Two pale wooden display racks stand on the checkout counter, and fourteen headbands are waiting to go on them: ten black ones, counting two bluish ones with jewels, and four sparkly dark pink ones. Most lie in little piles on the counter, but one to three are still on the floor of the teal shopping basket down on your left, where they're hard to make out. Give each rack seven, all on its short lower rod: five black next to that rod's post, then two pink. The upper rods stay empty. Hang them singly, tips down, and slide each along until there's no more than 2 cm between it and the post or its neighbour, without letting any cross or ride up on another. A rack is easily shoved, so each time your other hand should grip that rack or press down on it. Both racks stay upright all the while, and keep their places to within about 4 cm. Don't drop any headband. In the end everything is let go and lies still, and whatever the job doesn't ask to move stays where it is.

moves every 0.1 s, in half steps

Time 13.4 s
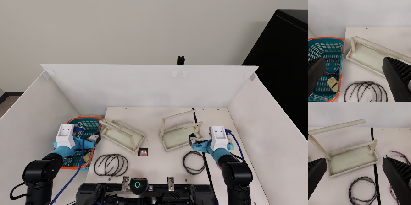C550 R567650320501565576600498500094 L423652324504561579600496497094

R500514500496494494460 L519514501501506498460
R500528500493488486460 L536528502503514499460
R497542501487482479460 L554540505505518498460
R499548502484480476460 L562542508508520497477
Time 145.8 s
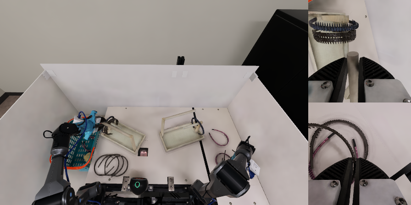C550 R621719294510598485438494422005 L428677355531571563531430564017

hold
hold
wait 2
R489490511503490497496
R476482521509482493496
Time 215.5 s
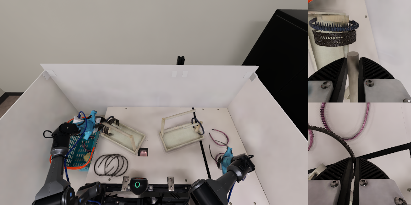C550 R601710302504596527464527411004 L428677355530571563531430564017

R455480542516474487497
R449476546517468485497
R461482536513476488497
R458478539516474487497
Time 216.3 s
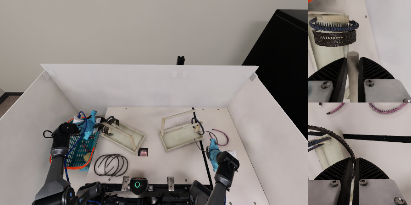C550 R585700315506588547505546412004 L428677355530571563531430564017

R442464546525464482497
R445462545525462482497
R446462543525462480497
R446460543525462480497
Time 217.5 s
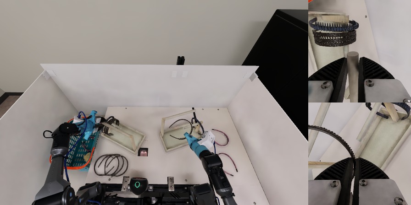C550 R556682333487564575569561460004 L428677355530571563531430564017

R431444543532460481497
R424448543530460480497
R422448542530460480497
R446462532523472486497
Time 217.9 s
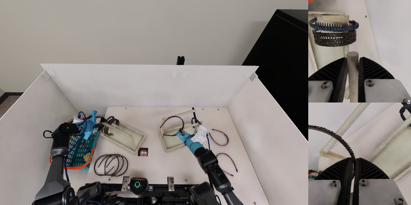C550 R545675339476555580581557484004 L428677355530571563531430564017

R444464531523474486497
R434462534526470483497
R445468529522476488497
R440464532523474486497
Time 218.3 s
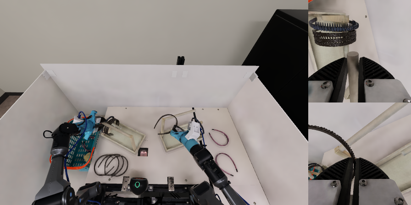C550 R537671343470550581586551500004 L428677355530571563531430564017

R433464533526470483497
R444468527522476488497
R440468530523474486497
R433468533526472485497
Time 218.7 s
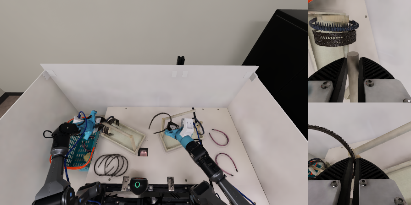C550 R529667347463545581589542517004 L428677355530571563531430564017

R418468538530468480497
R411468539531468482497
R410472541532468481497
R411474544534468479497
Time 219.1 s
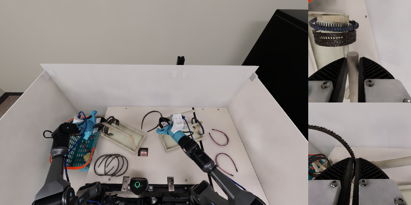C550 R516664354454539580588529537004 L428677355530571563531430564017

R436480530525476486497
R435486532525478486497
R429490536528476485497
R440490530523482490497
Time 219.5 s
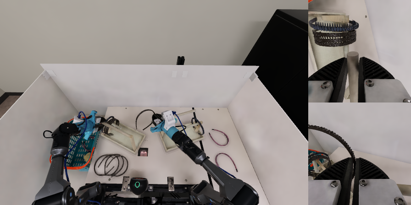C550 R506664360448534578585516550004 L428677355530571563531430564017

R438496531526480489497
R430500534529478486497
R441496528525482491497
R440504530525482491497
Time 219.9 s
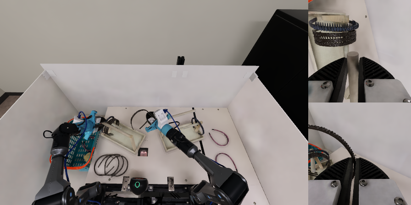C550 R497666364443530576580502560004 L428677355530571563531430564017

R436510534530480491497
R448506526525484493497
R447516524527480492497
R441524523532478489497
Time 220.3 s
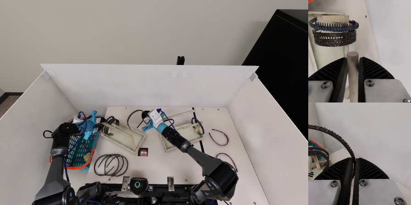C550 R489670369437526573574490567004 L428677355530571563531430564017

R451516519529480492497
R451528515529480492497
R448536511531476493497
R455530510528480494497
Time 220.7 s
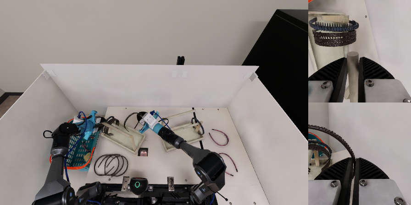C550 R480677371430521568564476573004 L428677355530571563531430564017

R457538504528478494497
R455542499529476497497
R458538496527476498497
R455544488527476498497
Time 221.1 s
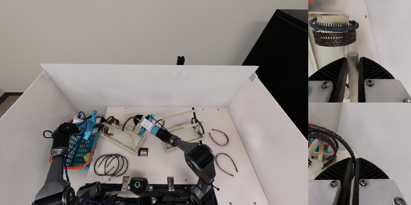C550 R473687370422517561553464577004 L428677355530571563531430564017

R456540486526476500497
R460534488525478502497
R468522489518482503497
R474514489516486504497
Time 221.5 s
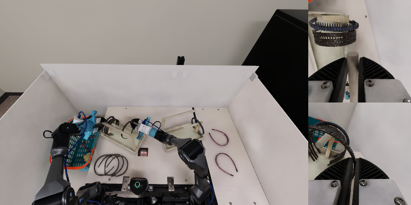C550 R466694368416513553542456579004 L428677355530571563531430564017

R478510491516488504497
R480508492514490503497
R481508492511492505497
R485504494511492505497
